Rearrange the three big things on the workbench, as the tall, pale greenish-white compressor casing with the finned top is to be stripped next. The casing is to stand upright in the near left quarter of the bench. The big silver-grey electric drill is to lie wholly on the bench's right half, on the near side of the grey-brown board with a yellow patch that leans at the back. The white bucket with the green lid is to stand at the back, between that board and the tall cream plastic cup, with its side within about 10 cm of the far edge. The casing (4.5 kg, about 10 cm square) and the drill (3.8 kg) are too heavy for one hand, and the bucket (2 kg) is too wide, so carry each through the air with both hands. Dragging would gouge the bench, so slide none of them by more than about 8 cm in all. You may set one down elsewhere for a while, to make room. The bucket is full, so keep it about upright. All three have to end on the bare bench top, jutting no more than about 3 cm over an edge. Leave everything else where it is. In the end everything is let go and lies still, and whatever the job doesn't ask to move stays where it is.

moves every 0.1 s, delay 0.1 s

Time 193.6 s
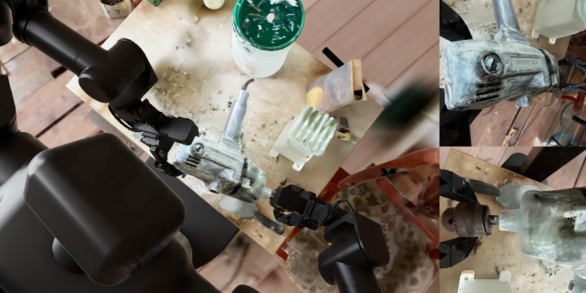C583 R548742241467594513539501592056e568633162 L483722270543584467462484409097e391646332

R537497504500495499490 L529495489500495498490
R537497507500495498490 L529496491500495498490
R537498510501495498490 L529497492500494498490
R536499512501494498490e500517511 L528497492499494498490
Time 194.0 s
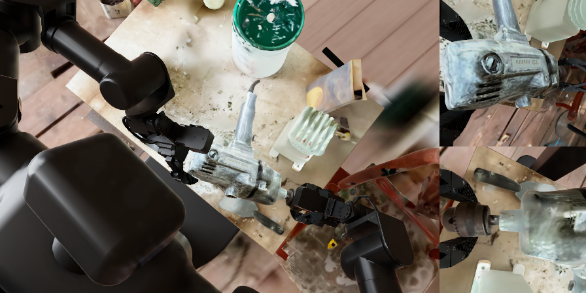C583 R560743242466594510531501595056e569636165 L492723266546584471469484406097e401653331

R534500515500494498490e500521515 L526499495499493498490
R532502517501495499490 L524500496500493498490
R522500510 L516498496499496498490
R519500510500498498490 L514500498499497498490
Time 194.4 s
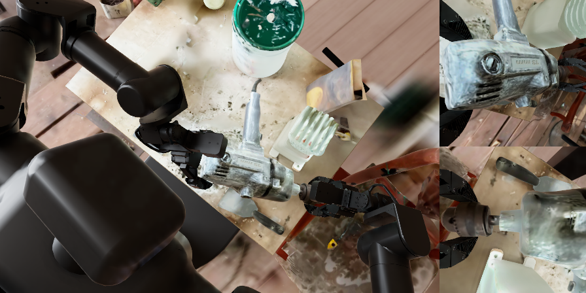C583 R568745246465593507523501597056e569643171 L499725264548584475477485404097e407657330

R519503512500497498490 L513503498499496498490
R516500510 L511501499500497498490
R511500506 L507500498
R510502505 L507502499
